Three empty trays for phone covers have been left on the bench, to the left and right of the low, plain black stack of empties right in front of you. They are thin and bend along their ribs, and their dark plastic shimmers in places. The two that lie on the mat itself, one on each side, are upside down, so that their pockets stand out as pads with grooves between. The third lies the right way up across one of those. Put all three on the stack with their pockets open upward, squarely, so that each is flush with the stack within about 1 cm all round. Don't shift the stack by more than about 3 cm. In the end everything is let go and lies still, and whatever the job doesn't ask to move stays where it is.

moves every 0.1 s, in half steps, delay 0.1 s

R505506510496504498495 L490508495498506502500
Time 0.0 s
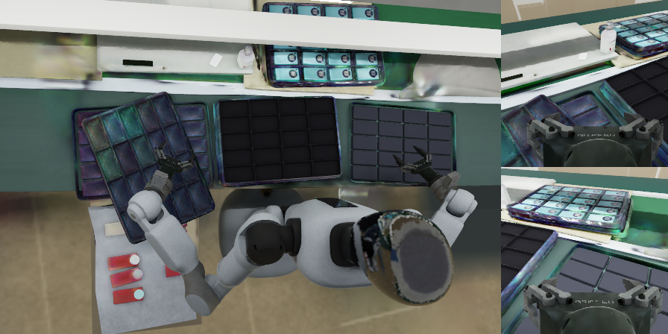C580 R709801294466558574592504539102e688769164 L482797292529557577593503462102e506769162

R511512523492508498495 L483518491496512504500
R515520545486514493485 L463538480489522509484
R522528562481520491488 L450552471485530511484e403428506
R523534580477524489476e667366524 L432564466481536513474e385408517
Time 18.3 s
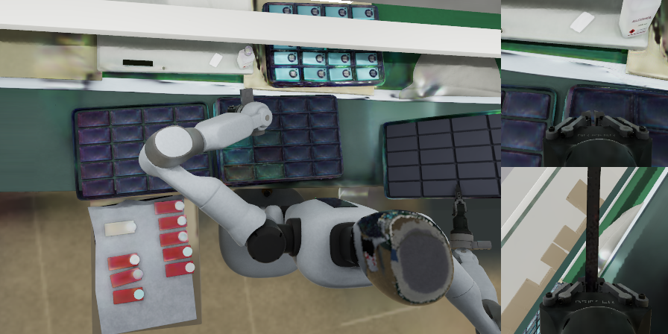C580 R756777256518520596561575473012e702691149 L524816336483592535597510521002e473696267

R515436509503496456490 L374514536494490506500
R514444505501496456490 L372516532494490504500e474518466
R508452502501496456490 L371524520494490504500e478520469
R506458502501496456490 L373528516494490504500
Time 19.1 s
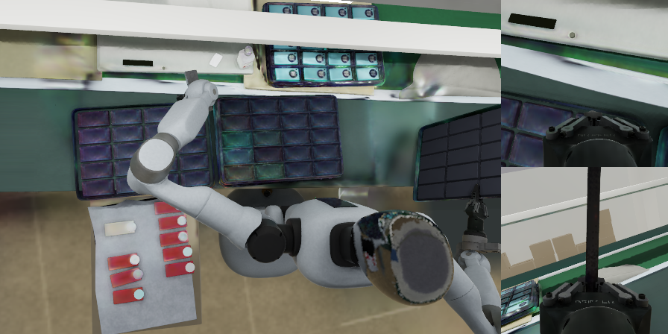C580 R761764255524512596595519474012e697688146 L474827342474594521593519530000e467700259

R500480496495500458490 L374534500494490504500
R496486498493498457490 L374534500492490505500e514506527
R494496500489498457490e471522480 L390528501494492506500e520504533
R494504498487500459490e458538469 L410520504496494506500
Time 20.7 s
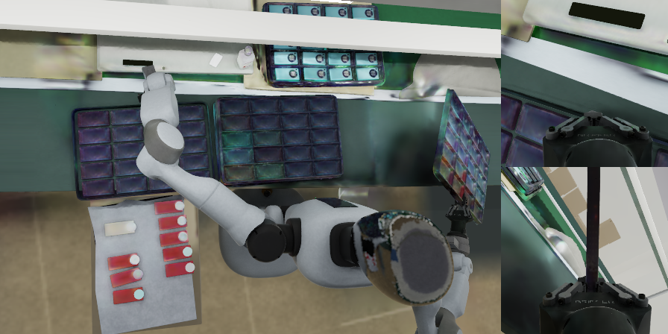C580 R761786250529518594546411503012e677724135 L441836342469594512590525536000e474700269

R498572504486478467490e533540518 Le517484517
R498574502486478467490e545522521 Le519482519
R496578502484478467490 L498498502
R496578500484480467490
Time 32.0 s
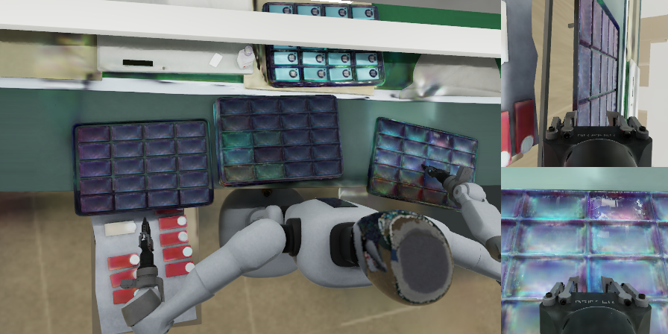C580 R765840280509588546598499482036e734708188 L446826220488543590494409542049e469708168

hold
hold
hold
R498500500500500500464
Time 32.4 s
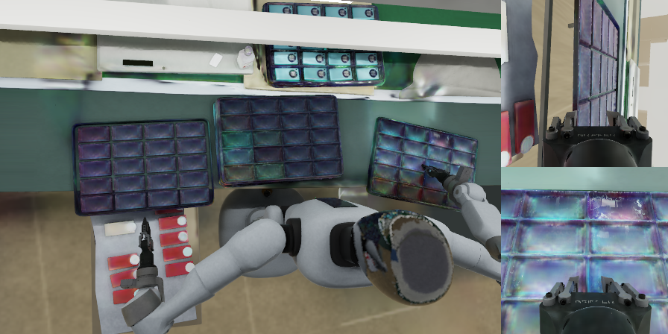C580 R765839280509588546598499482036e734708188 L446826220488543590494409542049e469708168

R498500500500500500464
R498500500500500500476
R500500500500500500491
R500490500500500500491
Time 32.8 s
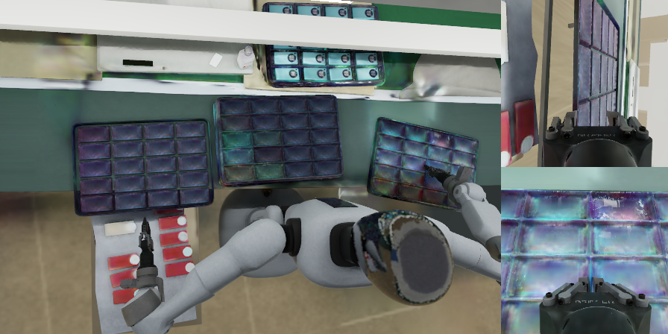C580 R765839280509588546598499482010e734708187 L446826220488543590494409542049e469708168

R500480500500500500491
R500456502
R498440504
R499424510
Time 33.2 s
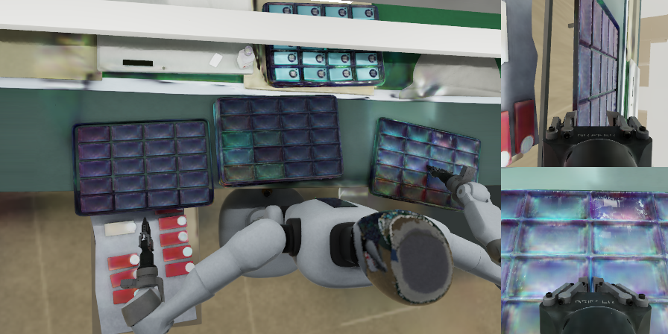C580 R765832280509589545598499482010e732707183 L446826220488543590494409542049e469708168

R497418512
R499424514e489462483
R497432512e492456494
R498454506
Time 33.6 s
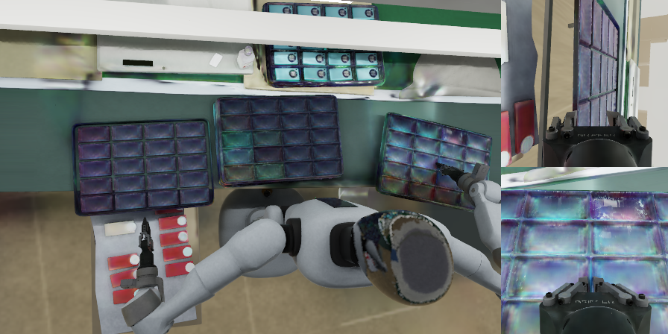C580 R765817282509589546598499482010e730703178 L446826220488543590494409542049e469708168

R500472504
R498488504
R498494504e500486506
Re502486506
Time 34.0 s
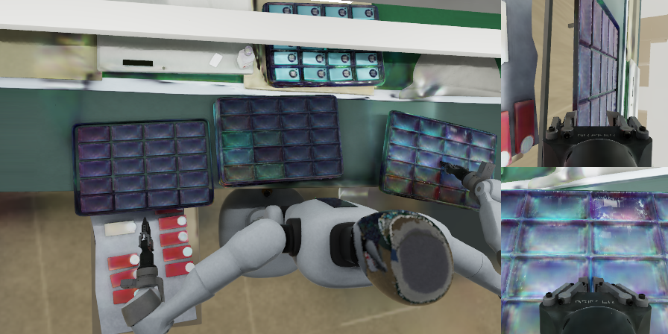C580 R765814282509588546598499482010e729700178 L446826220488543590494409542049e469708168

hold
hold
R498498504
hold
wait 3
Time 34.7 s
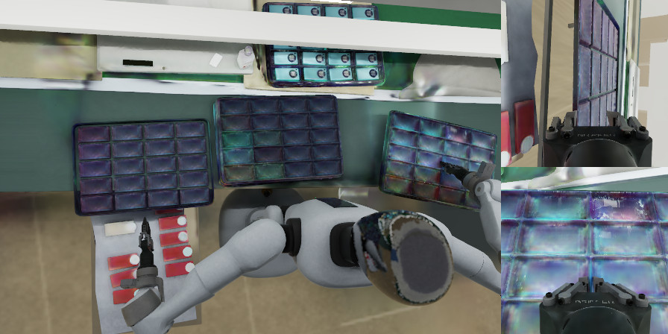C580 R765814282509588546598499482010e729698178 L446826220488543590494409542049e470711166

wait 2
R483498509 L500516500506500502500
R465496518500498500491 L500534500512500503500
R428492536500492502491 L496554498518500503500e562606434
R405488550502490502491e508478527 L492568496522502503500e580640435
R386486563502488502491e514474537 L481552515518498505500
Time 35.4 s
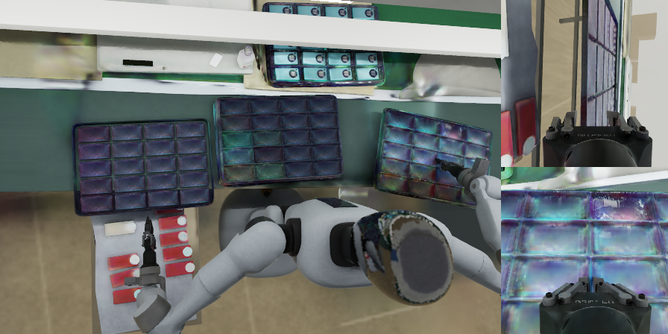C580 R754812289507588547599500485010e730698180 L448836220490531595496405531049e477724160

R380490557498488500491 L478534539510498505500
R376488558500488500491 L487512555e523534491
R374486560502488502491 L494504562e525516482
R376484562500488502491e520502559 L490490567
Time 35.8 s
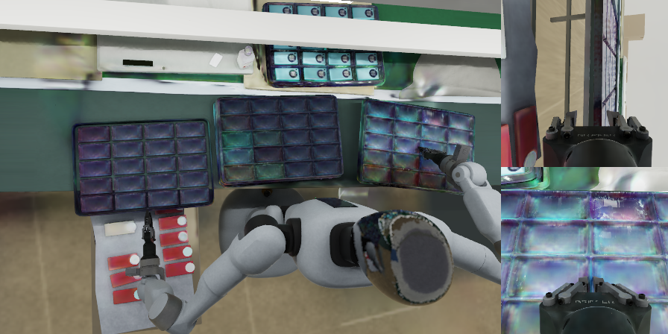C580 R730810301504588547600499492010e733698189 L445841230488527595497404527049e483737157

R378484563500486502491e522504571 L496492572
R378486561500486500491 L498494558
R380488557500488500491 L499494544e504506500
R374486554502488502491 L501496522502500500460e506506496
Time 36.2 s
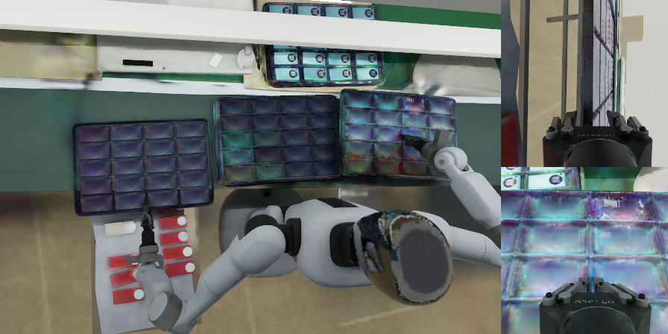C580 R707807313501589547600499499010e737703202 L444841241488527596498404527049e483738157

R373486550502488502491 L501496508502498500460
R369490538500490502491 L502500500500500500461
R366490530502490500491 L502502498500500500477
R365492518502492500491 L502504496498500500477
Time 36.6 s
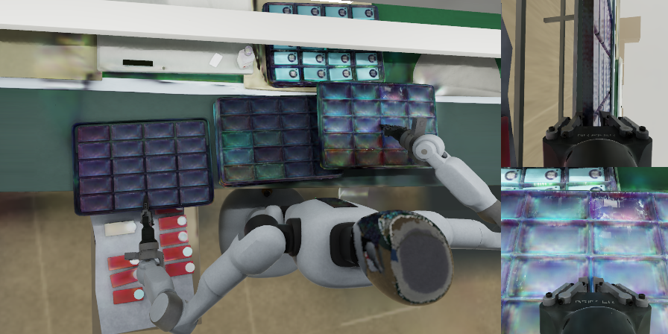C580 R682806321498588547600499504010e739713220 L443839243488525596498403525024e484738157

R361496507500492502491 L502504496498500500477
R362500497500494502491e476578593 L502504498
R364500490e466588594 L502504498
R361506473 L502504498
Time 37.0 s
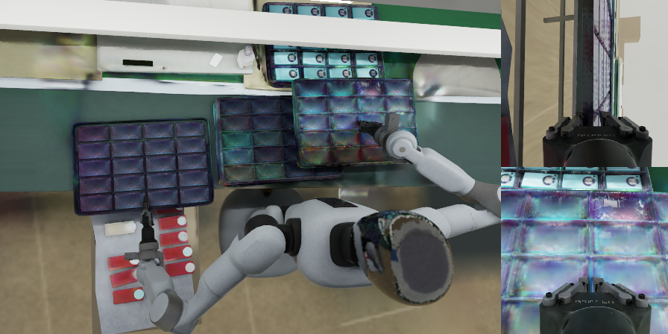C580 R655805321498588547600499506010e734727240 L443839243488525596498403525024e484738157

R364506469
R364508465
R364510463
R366510464
